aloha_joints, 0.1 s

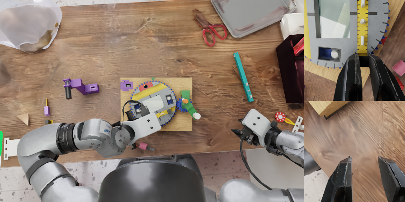R joints -62 -109 117 -14 59 -23 21, 175 -255 93, 40 44 -80, 76 -65 3, 31. L joints -60 54 -59 -44 -95 71 47, 200 35 91, 37 -38 -85, -91 -35 -24, 12. Camera 106 9 737, 24 -1 -97, -5 -100 0
[-1.049, 0.945, -1.026, -0.762, -1.665, 1.243, 0.815, 0.15, -1.080, -1.902, 2.036, -0.243, 1.033, -0.402, 0.360, 0.38]

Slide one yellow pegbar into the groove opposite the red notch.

[-1.069, 0.912, -1.033, -0.739, -1.695, 1.241, 0.847, 0.00, -1.080, -1.902, 2.036, -0.243, 1.033, -0.402, 0.360, 0.40]
